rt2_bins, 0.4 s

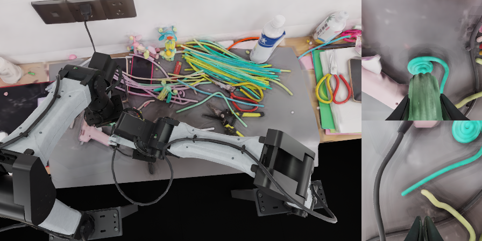R 211 121 54, 12 35 -93, 96 -29 1, 4. L 291 196 72, -10 -1 -100, 17 -99 0, 26. Camera 66 17 800, 26 -3 -96, -13 -99 0

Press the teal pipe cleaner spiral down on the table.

0 128 128 129 127 128 128 245 128 128 128 128 128 128 192
